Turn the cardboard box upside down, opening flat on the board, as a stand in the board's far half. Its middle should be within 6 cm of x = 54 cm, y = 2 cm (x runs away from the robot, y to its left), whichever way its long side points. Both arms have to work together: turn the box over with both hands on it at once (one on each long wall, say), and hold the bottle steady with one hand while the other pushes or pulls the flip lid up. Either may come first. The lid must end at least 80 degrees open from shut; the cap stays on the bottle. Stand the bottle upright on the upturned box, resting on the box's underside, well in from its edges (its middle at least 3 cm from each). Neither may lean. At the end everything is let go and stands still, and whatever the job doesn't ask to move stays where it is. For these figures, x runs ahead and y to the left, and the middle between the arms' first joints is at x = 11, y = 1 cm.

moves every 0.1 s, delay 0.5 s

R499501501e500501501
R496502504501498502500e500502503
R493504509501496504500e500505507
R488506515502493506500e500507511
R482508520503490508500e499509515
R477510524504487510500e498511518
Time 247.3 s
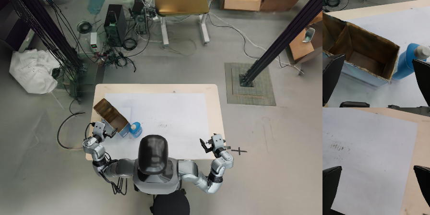C569 R568730298472558577594503533082e566728234 L433737315535557574592493461082e426733253

R470511528504485511500e497512521
R463511530504482512500e496512525
R455510532505480512500e495511528
R448508533505478512500e494511531
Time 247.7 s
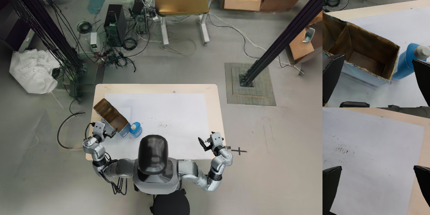C569 R566731301465555576592507537082e565730237 L433737315535557574592493461082e426733253

R441506532505476511500e493509534
R435504530505475511500e491507536
R430503526505474509500e490505536
R426501522506472508500e488503538
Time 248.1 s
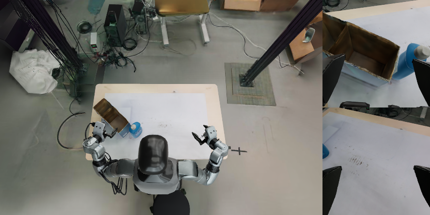C569 R556734311446545571583516553082e564734245 L433737315535557574592493461082e426733253

R423499516506472506500e487500538
R422499510506472504500e485498537
R423499503506473502500e485495536
R426500497507474500500e484493534
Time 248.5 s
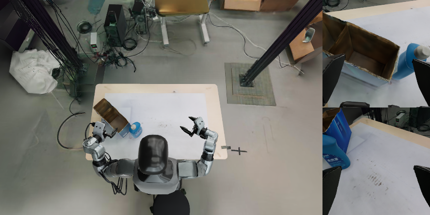C569 R536736322423532556563523574082e561737257 L433737315535557574592493461082e426733253

R431501492507475498500e484491532
R436502488507476497500e483489531
R443503486507478496500e484487528
R450504484507480495500e484487525
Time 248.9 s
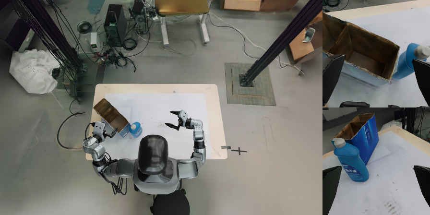C569 R510737328408523531536521591082e556737270 L433737315535557574592493461082e426733253

R458505485507482495500e485487522
R465505486507484495500e486487519
R472504488507487495500e488488516
R477502490506490496500e490490513
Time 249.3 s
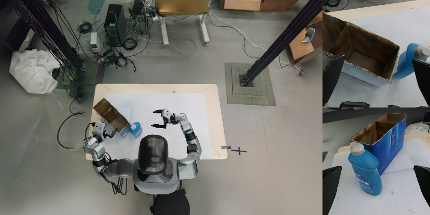C569 R488738326403525506509513599082e550734281 L433737315535557574592493461082e426733253

R483499492505492498500e492492510
R488497495504494499500e495494507
R492494498503497501500e497496504
R494491499502498502500
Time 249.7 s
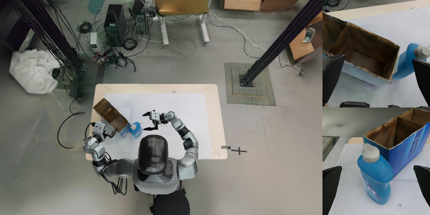C569 R475742321406533489490506599082e545730288 L433737315535557574592493461082e426733253

R495490500502498502500
R496490500502498502500
R496490500502499502500
R497492500
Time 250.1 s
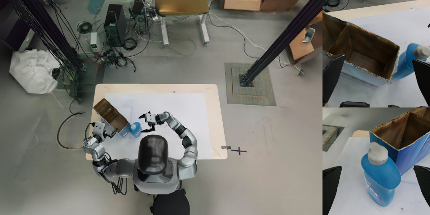C569 R470745318409538484483503599082e543728290 L433737315535557574592493461082e426733253

R498494500
R499496501
R499497501
R500498501
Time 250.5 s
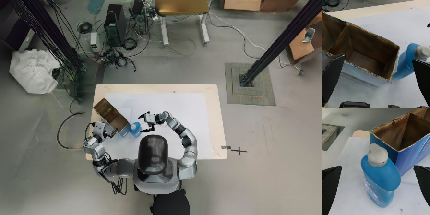C569 R470744318409538483483502598082e542728291 L433737315535557574592493461082e426733253

hold
hold
hold
R497504500500500500473
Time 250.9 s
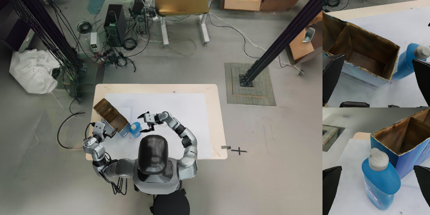C569 R469743318409537483482501598082e542727291 L433737315535557574592493461082e426733253

R494508500500500500473
R492511501500500500484
R493513500
R493512500
R493510499
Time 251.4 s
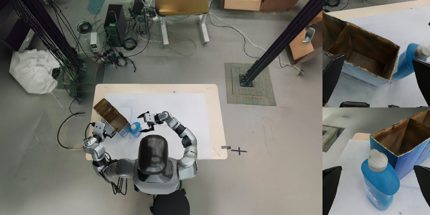C569 R469742318408536483482501598077e542727291 L433737315535557574592493461082e426733253

R494510499
R494508498
R494508499
R494507498
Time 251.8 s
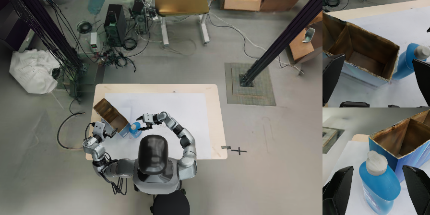C569 R466744318408535483482501598056e540728291 L433737315535557574592493461082e426733253

R496506498
R496505498
R496505498
R495505498
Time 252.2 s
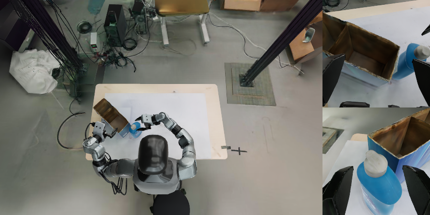C569 R464746318408535483483501598056e538729291 L433737315535557574592493461082e426733253

R495505498
R495505498
R496505498
R496505497
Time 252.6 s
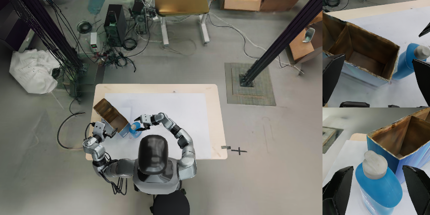C569 R463747318408535484483501598056e537729291 L433737315535557574592493461082e426733253

R495505497
R495505497
R495505498
R496505498
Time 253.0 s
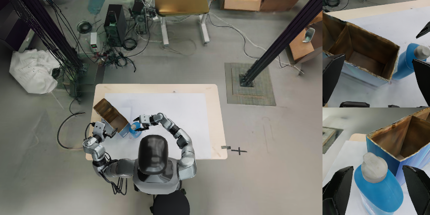C569 R461748318408535484483501599056e535729291 L433737315535557574592493461082e426733253

R497504498
R499504498
R499503498
R499503497
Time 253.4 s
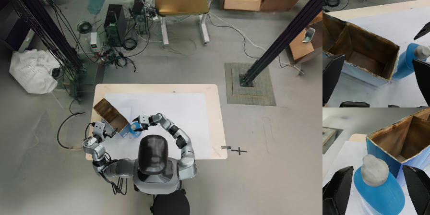C569 R460749318408535484483501599056e534729291 L433737315535557574592493461082e426733253

R499503498
R499502498
R500501499
R500501499
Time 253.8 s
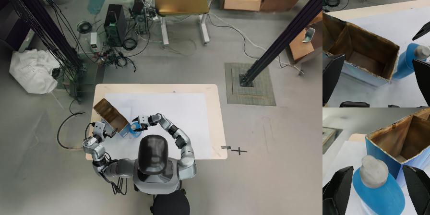C569 R459749318408536484483501599056e534729291 L433737315535557574592493461082e426733253

hold
hold
R500500500500500500460
R500500500500500500460
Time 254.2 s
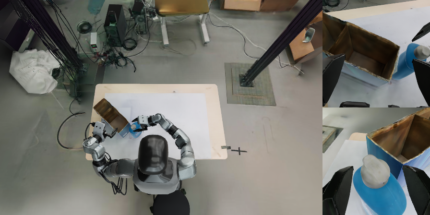C569 R459750317408536483482501598056e533729291 L433737315535557574592493461082e426733253

R500500500500500500460
R500500500500500500469
R500500500500500500469
R500500500500500500469
hold
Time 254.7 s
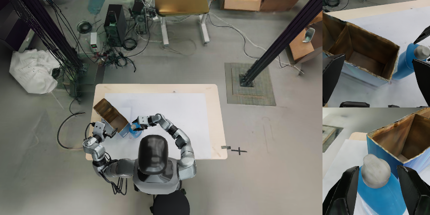C569 R459750317408537483482500598037e533729291 L433737315535557574592493461082e426733253

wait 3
R504491504500504500490
R508482508500508500490
R511482510500511501490
R511488512500513502490
R512494512500514501490
R511495512500512501490
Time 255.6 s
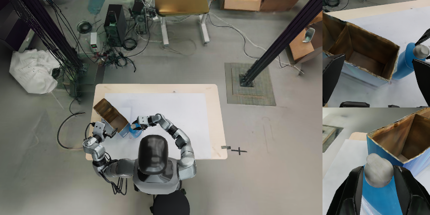C569 R459750317409537484482500598032e534729291 L433737315535557574592493461082e426733253

R511495512500512501490
R512496513500512502490
R514496513500513502490
R513496513500512502490
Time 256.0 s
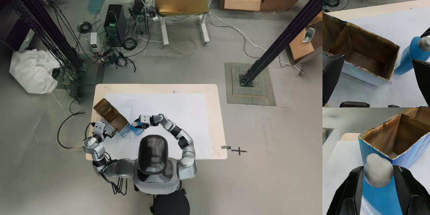C569 R463747320408538495495500600032e538730290 L433737315535557574592493461082e426733253

R513496512500512501490
R514496512500512501490
R516496512500513501490
R516496512501513501490
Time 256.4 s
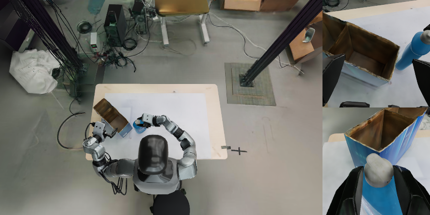C569 R467747324408538508509500600032e541731288 L433737315535557574592493461082e426733253

R511496509501509501490
R511497509501508501490
R513497509500509501490
R517498510500511501490
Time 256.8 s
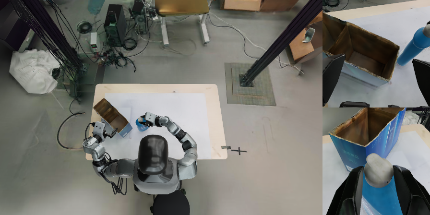C569 R471747328410538521523500597032e544733286 L433737315535557574592493461082e426733253

R517497510500512501490
R513497508501509501490
R513497508501508501490
R514497508501509501490
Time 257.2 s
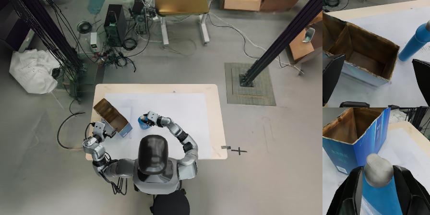C569 R475746331413538531534500594032e545734284 L433737315535557574592493461082e426733253

R517498509500511501490
R517497509500511501490
R513497507500508501490
R514497506501508500490
